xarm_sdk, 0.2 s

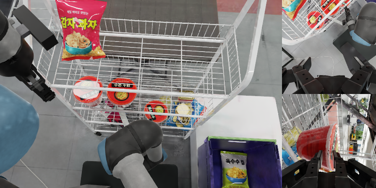R 420 -21 -393, 85 -39 -35, 31 -15 94, 22. L 328 260 312, -2 3 -100, -66 -75 -1, 85. Camera 149 7 756, 36 3 -93, 7 -100 0
right.set_servo_cartesian([419.8, -21.5, -392.8, 110.2, -0.2, 65.5])
right.set_gripper_position(220)
left.set_servo_cartesian([328.4, 259.5, 312.0, -179.4, 1.7, -41.1])
left.set_gripper_position(849)

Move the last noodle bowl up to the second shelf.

right.set_servo_cartesian([421.2, -21.0, -387.1, 110.0, 0.2, 65.5])
right.set_gripper_position(1)
